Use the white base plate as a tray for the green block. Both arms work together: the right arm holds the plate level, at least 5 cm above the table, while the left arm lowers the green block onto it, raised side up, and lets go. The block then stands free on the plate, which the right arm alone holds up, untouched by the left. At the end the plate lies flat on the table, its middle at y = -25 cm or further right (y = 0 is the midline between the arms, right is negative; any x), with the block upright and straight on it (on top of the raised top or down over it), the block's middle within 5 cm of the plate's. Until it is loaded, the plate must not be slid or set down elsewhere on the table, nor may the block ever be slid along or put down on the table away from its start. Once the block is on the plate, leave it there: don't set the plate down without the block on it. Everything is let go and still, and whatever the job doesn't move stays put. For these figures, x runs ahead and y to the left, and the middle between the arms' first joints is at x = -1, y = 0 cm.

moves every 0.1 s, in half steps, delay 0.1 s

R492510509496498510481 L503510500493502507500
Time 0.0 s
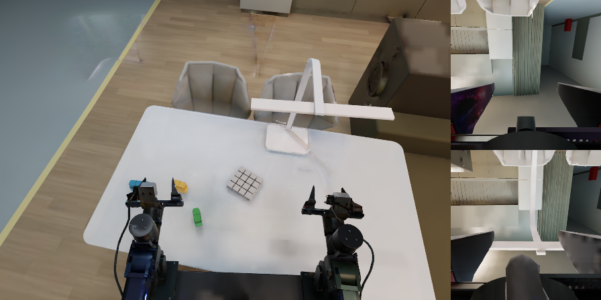C556 R577682344511507599401500511084 L444683349498507600400500498085

R483520517492498523481 L504520499487504513500
R473536530486498540490 L507540499476510524500
R469544540482500552500 L511554497469516531500
R462552547478504562500 L516566496462522535500
R456552552476508569500 L516574496459526538500
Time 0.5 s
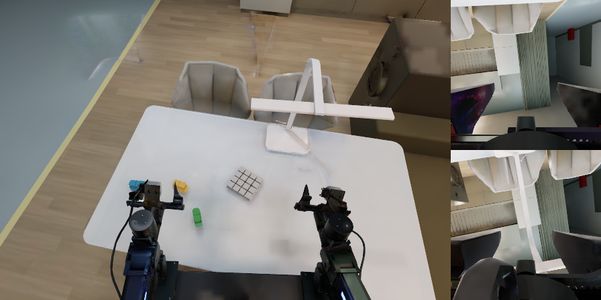C556 R569696352501530595406468511066 L445693349504528596403480510085

R455550557476512572500 L517576494459528535500
R454552558473516572500 L517574494461532534500
R452558557471518572500 L517574494465534530500
R449564557466520571500 L517574494466538526500
R449568554462524567500 L518570496470540521500
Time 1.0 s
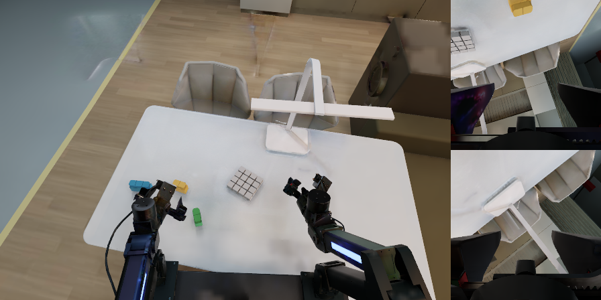C556 R559712364491552585434433534066 L448709347514558581414467538085

R451570552459528564500 L520566497472540517500
R452580548455532560500 L520566497473542513500
R453586544451534558500 L517566497476542510500
R455586540448536553500 L518568496479544504500
R456588538446540548500 L518570496480544500500
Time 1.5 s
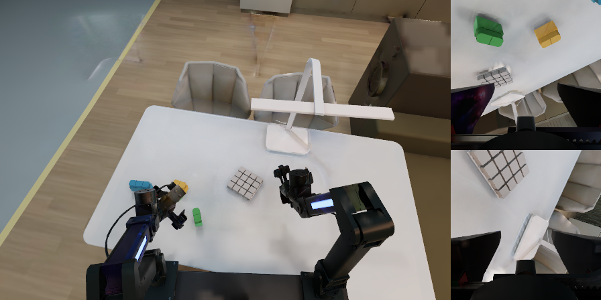C556 R548730377480572567479430569066 L450727347528577557434472570085

R456590536445542544500 L521570496483542494500
R458594531442546541500 L521570496484542490500
R461594528439548536500 L520568494486540486500
R463594526438550531500 L521570490486538483500
R469590517441550526500 L521564487489534480500
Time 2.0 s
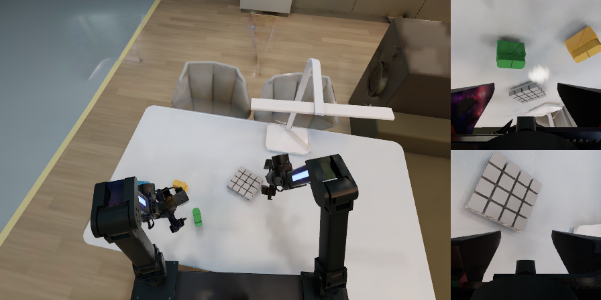C556 R536752389473588539529469591066 L453746347548582531459489591085

R473584510444546520500 L520558489493530479500
R482572501452540514500 L518546487494524480500
R487562496458534509500 L517538486496520482500
R493550490467526504500 L516526484494514483500
R497542486473520502500 L514520483493510484500
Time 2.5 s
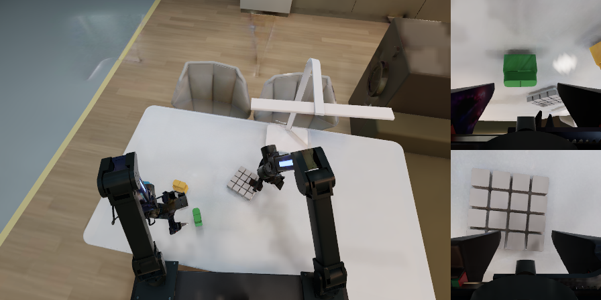C556 R530763392471593522552496585066 L455757348559578522473494596085

R501530484482512499500 L514508483494506489500
R504520484487506499500 L513500482496502490500
R506516483492502497500 L513498484494500492500
R504516484492502497500 L513498484494500492500
R506516483492502497500 L511498486494500492500
